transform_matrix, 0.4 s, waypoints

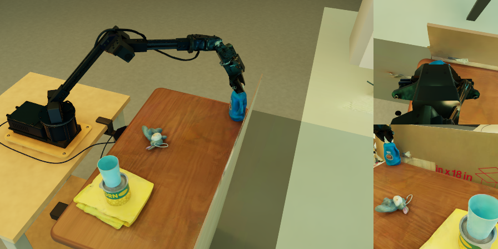R 453 278 113, 50 9 -86, 17 -99 0, 23. Camera 600 -584 730, -26 70 -67, 94 35 0
matrix: 0.851 0.169 0.496 0.453 0.146 -0.986 0.086 0.278 0.504 -0.001 -0.864 0.113; gripper: 0.023

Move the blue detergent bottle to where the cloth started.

matrix: 0.846 0.169 0.506 0.452 0.140 -0.986 0.094 0.279 0.514 -0.009 -0.858 0.137; gripper: 0.012
